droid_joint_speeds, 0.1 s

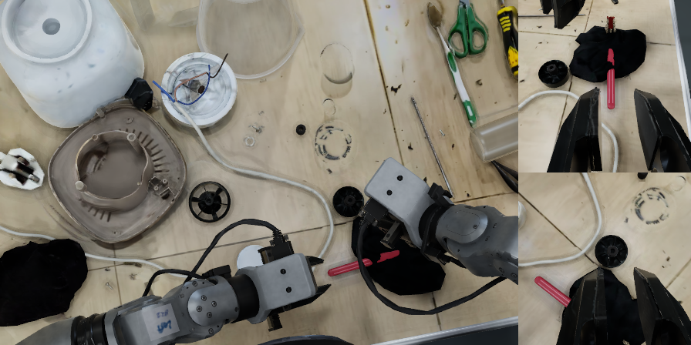R joints -21 -72 11 -40 80 63 -5, 229 -133 95, 40 41 -82, 71 -70 -1, 21. L joints -38 54 -55 -47 -50 43 -1, 156 -48 93, 13 -85 -52, -99 -16 1, 24. Camera 113 30 964, 20 -3 -98, -14 -99 0

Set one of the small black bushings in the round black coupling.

done
